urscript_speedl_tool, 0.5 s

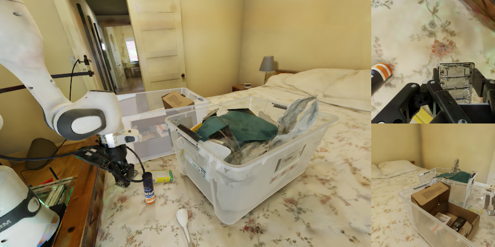R -277 439 412, -3 99 -12, -88 4 47, 47. Camera 431, -4 45 89, 100 8 0

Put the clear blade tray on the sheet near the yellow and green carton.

speedl(in_tool([-0.005, 0.004, 0.029, 0.00, 0.00, 0.00]), a=5)
rq_move(236)
